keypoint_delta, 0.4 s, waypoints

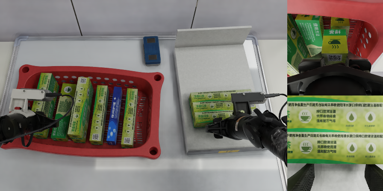R 244 783 274, -3 94 34, 100 1 5, 65. L -306 771 296, 4 88 47, -100 1 7, 26. Camera 868, 0 90 43, 100 0 0

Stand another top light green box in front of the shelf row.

R449430562476495486483515473 L623437495500492508468495513
